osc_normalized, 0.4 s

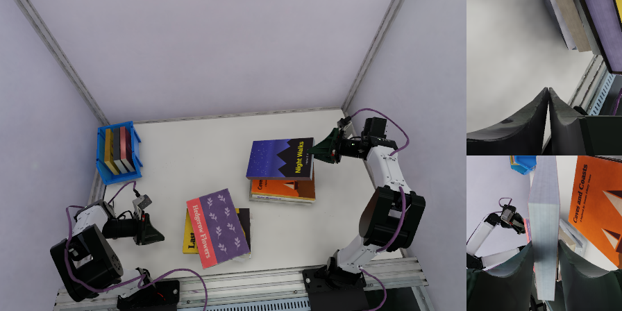R 372 -275 230, 49 80 -34, -1 -38 -92, 24. L 167 262 86, 17 -83 -53, -59 -51 63, 0. Camera -101 14 976, 54 -2 -84, -7 -100 -2

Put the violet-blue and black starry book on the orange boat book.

[0.083, -0.111, -0.170, -0.023, -0.018, 0.024, 1.00, 0.000, 0.000, 0.000, 0.000, 0.000, 0.000, 1.00]
